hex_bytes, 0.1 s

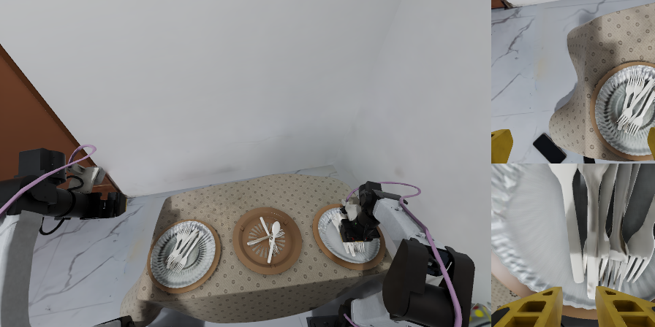R 356 719 310, 0 100 3, 100 0 2, 23. L -403 492 305, -4 88 46, 100 1 8, 94. Camera 795, -1 73 69, 100 2 0

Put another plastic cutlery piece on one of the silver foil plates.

81F7B07F77FD7FE81FC3A800800800800800800000
